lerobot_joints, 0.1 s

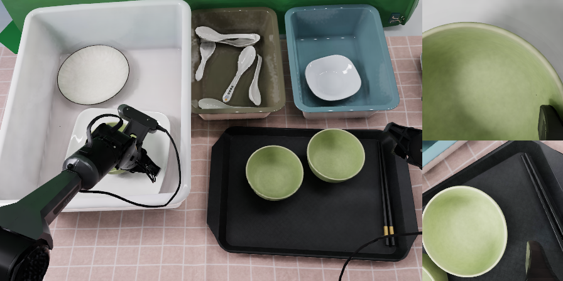R joints -10 79 -60 8 56 19, 310 -319 171, 33 5 -94, -48 -85 -21, 27. L joints -20 97 -57 15 40 -2, 341 219 69, 29 8 -95, -43 -88 -20, 5. Camera -1 -1 882, 43 6 -90, 2 -100 -5
{"right_j1.pos": -9.5, "right_j2.pos": 79.2, "right_j3.pos": -60.1, "right_j4.pos": 8.5, "right_j5.pos": 56.1, "right_j6.pos": 18.9, "right_grip.pos": 27, "left_j1.pos": -19.9, "left_j2.pos": 96.8, "left_j3.pos": -56.6, "left_j4.pos": 15.3, "left_j5.pos": 39.9, "left_j6.pos": -2.4, "left_grip.pos": 5}

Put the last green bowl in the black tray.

{"right_j1.pos": -9.7, "right_j2.pos": 79.0, "right_j3.pos": -62.3, "right_j4.pos": 6.9, "right_j5.pos": 57.1, "right_j6.pos": 20.9, "right_grip.pos": 28, "left_j1.pos": -19.9, "left_j2.pos": 96.8, "left_j3.pos": -56.5, "left_j4.pos": 15.3, "left_j5.pos": 39.7, "left_j6.pos": -2.3, "left_grip.pos": 0}
